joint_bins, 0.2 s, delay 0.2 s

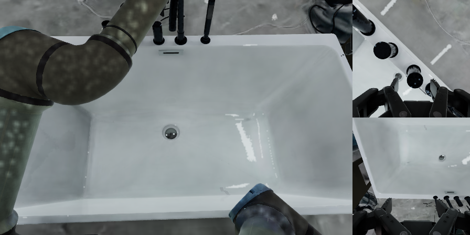R joints 44 -127 110 -96 -71 -42, 376 -376 977, 48 -2 -88, 0 100 -2, 88. L joints 65 -31 30 -88 -94 113, 821 55 675, -4 -5 -100, 69 -73 1, 66. Camera 73 7 1309, 45 -3 -89, -3 -100 1

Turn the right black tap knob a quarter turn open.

128 128 128 128 128 128 255 128 128 128 128 128 128 191
